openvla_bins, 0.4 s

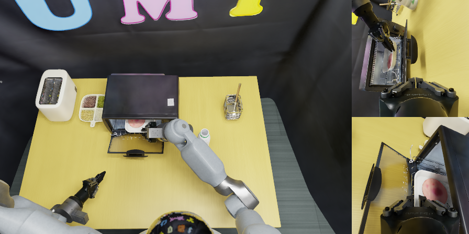R -160 71 1317, -57 4 82, -1 -100 4, 13. L -312 245 1226, 43 -50 75, 1 84 55, 3. Camera 1319, -1 -44 -90

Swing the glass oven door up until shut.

132 127 123 128 127 128 40 128 128 128 128 128 128 9
